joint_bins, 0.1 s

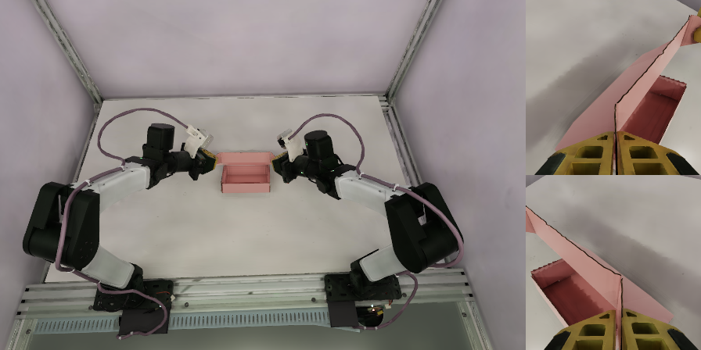R joints 24 82 40 8 -22 -2, 340 -85 144, 55 66 -52, 68 -71 -19, 0. L joints -17 88 48 -1 38 13, 347 92 146, 39 -76 -52, -80 -56 22, 0. Camera -179 -23 900, 53 -3 -85, -4 -100 1

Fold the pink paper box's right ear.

136 127 124 134 147 132 0 121 124 121 138 111 121 0
